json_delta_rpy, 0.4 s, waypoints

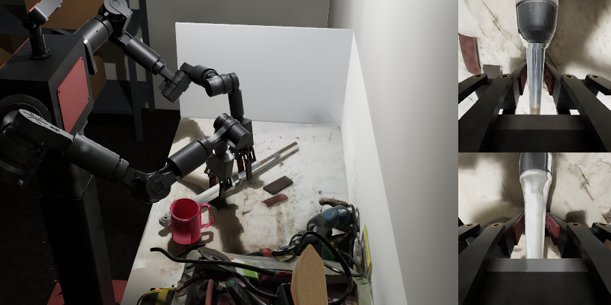R 462 20 34, -9 29 -95, 76 -60 -25, 38. L 551 131 24, 14 -13 -98, -76 62 -19, 28. Camera 660 -1506 1269, -8 81 -57, 99 10 0

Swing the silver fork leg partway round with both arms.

{"right": {"position": {"x": -2.5, "y": 0.4, "z": 13.9}, "rotation": {"roll": -0.1, "pitch": 0.1, "yaw": -0.6}, "grip": 0.00}, "left": {"position": {"x": -0.2, "y": -1.6, "z": 13.4}, "rotation": {"roll": 0.0, "pitch": 0.1, "yaw": -0.8}, "grip": 0.00}}
